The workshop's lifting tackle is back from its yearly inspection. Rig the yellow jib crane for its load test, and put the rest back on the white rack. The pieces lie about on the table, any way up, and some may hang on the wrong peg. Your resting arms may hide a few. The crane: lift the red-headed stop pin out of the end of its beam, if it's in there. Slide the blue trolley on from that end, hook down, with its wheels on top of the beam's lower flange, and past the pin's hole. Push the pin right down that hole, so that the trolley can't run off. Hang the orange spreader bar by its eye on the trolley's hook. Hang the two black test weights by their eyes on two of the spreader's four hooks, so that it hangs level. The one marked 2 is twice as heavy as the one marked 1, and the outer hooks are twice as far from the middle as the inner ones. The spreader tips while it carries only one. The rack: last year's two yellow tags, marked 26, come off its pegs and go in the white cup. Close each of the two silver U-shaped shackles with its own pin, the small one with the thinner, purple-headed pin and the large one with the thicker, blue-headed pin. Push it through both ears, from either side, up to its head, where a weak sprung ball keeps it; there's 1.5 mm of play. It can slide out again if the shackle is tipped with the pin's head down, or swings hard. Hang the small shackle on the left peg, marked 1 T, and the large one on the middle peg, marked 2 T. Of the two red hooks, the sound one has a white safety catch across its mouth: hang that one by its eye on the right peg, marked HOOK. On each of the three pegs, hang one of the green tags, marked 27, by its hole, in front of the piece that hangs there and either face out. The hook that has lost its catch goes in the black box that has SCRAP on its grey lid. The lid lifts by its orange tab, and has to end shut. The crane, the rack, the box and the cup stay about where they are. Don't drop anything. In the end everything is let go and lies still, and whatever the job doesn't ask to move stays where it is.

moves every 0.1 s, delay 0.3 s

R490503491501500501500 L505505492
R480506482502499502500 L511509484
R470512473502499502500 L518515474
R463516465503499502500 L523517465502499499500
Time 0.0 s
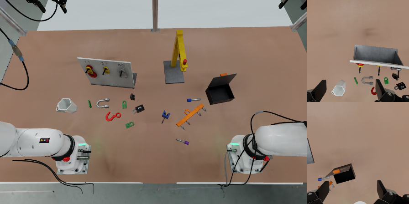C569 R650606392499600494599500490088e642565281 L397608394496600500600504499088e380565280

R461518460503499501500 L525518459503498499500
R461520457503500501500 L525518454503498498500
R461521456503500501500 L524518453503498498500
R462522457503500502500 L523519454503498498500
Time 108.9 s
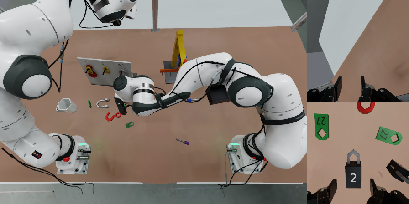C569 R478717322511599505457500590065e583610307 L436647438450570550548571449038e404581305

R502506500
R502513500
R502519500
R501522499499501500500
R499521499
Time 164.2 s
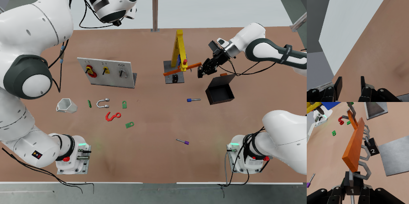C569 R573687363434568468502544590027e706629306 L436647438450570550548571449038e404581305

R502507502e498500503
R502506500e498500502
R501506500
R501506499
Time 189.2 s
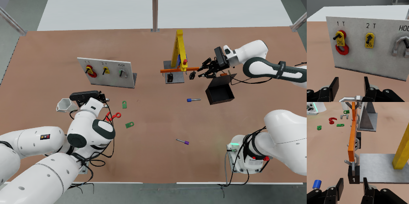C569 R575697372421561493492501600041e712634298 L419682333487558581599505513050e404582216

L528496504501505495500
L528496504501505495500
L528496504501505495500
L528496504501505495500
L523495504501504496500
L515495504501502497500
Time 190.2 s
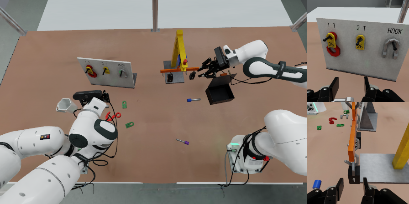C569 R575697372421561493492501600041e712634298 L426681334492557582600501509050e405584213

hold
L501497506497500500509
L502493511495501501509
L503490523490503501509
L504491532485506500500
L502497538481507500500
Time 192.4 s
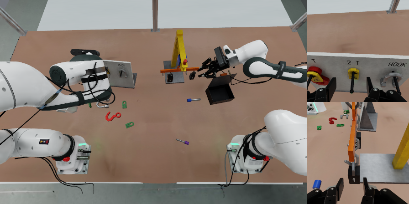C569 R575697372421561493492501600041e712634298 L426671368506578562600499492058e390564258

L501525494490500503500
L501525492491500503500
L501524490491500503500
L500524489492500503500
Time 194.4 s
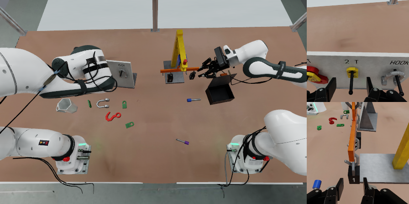C569 R575697372421561493492501600041e712634298 L426675369505583556600500490058e390564266

L499511496497500501500
L499511496497500501500
L500511496497500501500
L500511496497500501500
L500511496
L499509497
L499508497
L499507498
L499507497
L499507497
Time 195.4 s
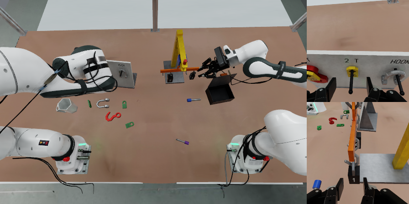C569 R575697372421561493492501600041e712634298 L426675368505583555600500490058e390564267

L499507497
L499507497
L499507497
L500507498
L500505499
L500503500
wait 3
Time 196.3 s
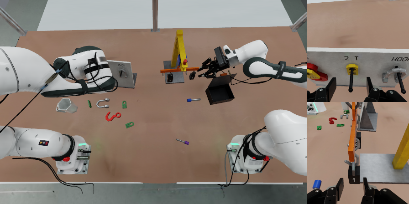C569 R575697372421561493492501600041e712634298 L426677368505584554600500490058e390564268

hold
L500505505
L499511508500502499500
L500516512
L500519515500503498500
L500520515
L499516511
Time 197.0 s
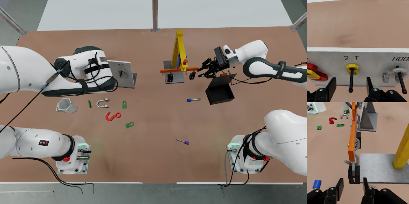C569 R575697372421561493492501600041e712634298 L426679369505584553599501489058e390564270

L499514509
L501511507
L502510506
L502509504
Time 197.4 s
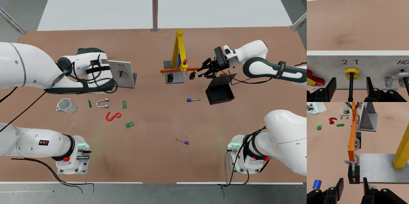C569 R575697372421561493492501600041e712634298 L426683372506585553599500488058e390565275

L501510502
L501510502
L500509500
L501508499
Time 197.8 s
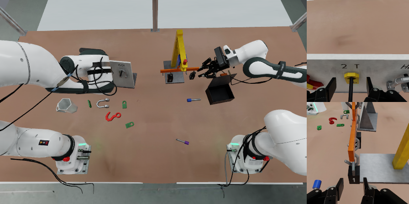C569 R575697372421561493492501600041e712634298 L427685375506585553599500489058e390565278

L501506498
L501505497
L501504497
L501504497
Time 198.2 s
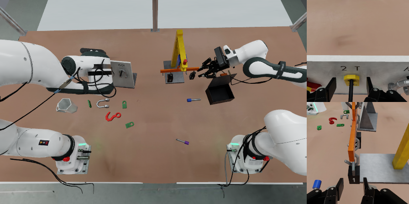C569 R575697372421561493492501600041e712634298 L427686376506585553599500489058e391566279

L501504497
L501504497
L501504496
L501504496
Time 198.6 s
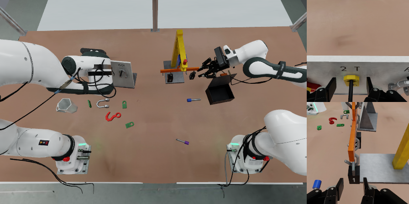C569 R575697372421561493492501600041e712634298 L427686376506585553599500489058e391566279

L499503496
L499502498
L498501499
hold
L498501499
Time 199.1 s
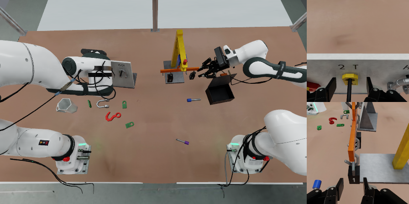C569 R575697372421561493492501600041e712634298 L427687375506585553599500488058e391566279

L499501499
hold
L498500498
L499499498
L499499499
L499499499
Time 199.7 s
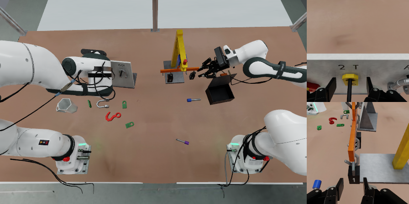C569 R575697372421561493492501600041e712634298 L427688375507585553599500488058e391566279

L499499499
L499499499
L499499498
L499498498
L499498499
L499497499
L499496500
L499496499
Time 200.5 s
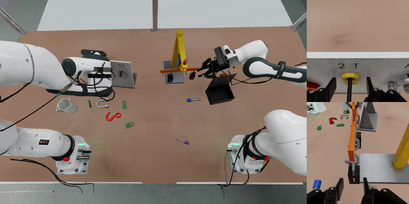C569 R575697372421561493492501600041e712634298 L427688375507585553599499488058e391566279

L499496499
L499496499
L499496499
L499496499
L499496499
L499496499
L499496499
L499496499
L500497500
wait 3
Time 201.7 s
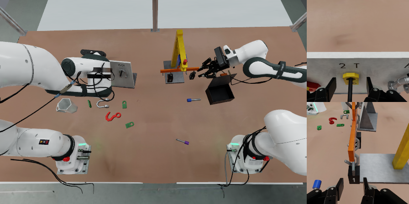C569 R575697372421561493492501600041e712634298 L427688375507584553599499487058e391566278

hold
L500499500500500500460
L500499500500500500460
L500497500500500500460
L500495500500500500460
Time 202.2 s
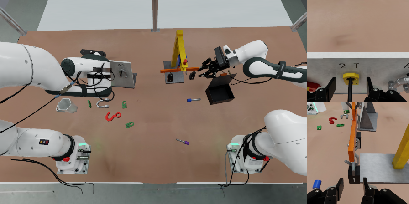C569 R575697372421561493492501600041e712634298 L427688375507584553599499487058e391566278

L500495501499500500471
L500494500499500500471
L501494498499500500471
L502494495
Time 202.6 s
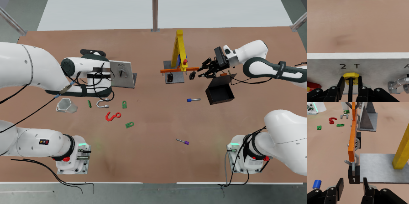C569 R575697372421561493492501600041e712634298 L426687375507584553599499488028e390566278

L502493487
L501492479
L499491473
L497490471
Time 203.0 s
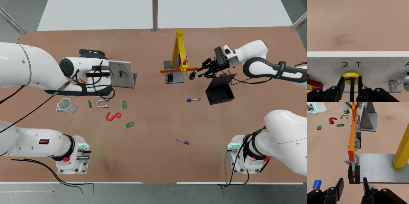C569 R575697372421561493492501600041e712634298 L426686373507584553599499488028e390565275

L498492476
L500493478
L501494480
L502496481
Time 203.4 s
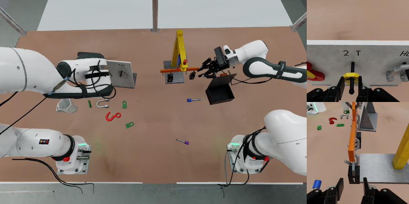C569 R575697372421561493492501600041e712634298 L425685367507585553599499489028e390564270

L502496483
L502496487
L502496488
L503496488
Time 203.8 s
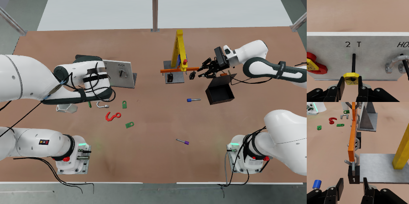C569 R575697372421561493492501600041e712634298 L424683362506584553599500489028e390564265

L503496488
L503496488
L503497490
L503497493
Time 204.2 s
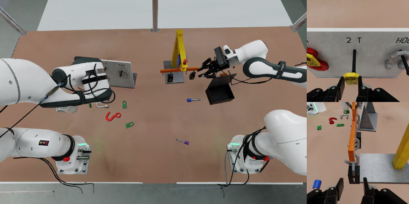C569 R575697372421561493492501600041e712634298 L424683360506584553599500489028e390564262

L504498494
L504498495
L505499495
L505499495
